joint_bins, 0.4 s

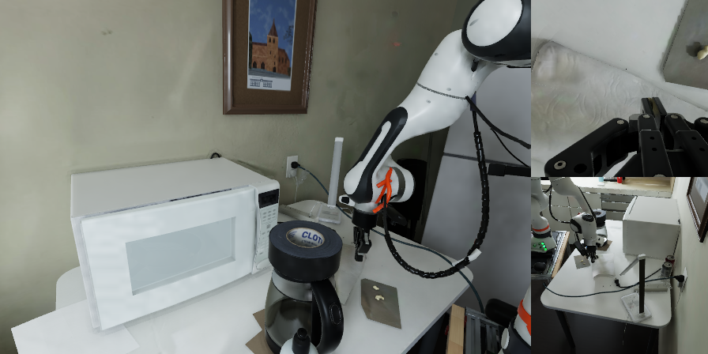R joints -23 15 -8 -145 12 156 -73, 380 -228 63, -4 8 -100, -51 86 9, 7. Camera 191 545 551, 58 -76 -30, -79 -61 4

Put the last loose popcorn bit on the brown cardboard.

137 114 129 108 112 127 141 1
